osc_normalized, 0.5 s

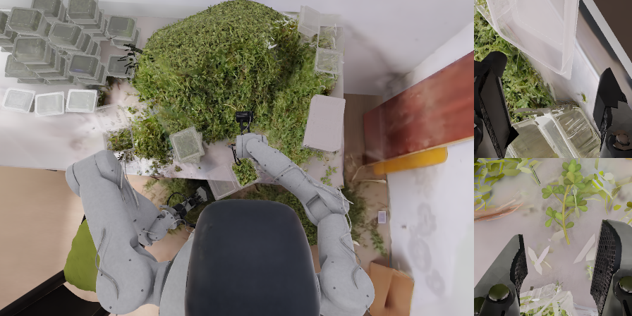R 466 -11 69, 34 4 -94, 11 -99 0, 42. L 226 163 63, 59 -57 -58, -28 52 -81, 49. Camera 181 9 1135, 19 2 -98, 7 -100 -1

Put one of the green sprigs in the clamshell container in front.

[0.060, -0.011, -0.081, 0.004, 0.003, -0.021, 0.28, 0.000, 0.000, 0.000, 0.000, 0.000, 0.000, 0.16]
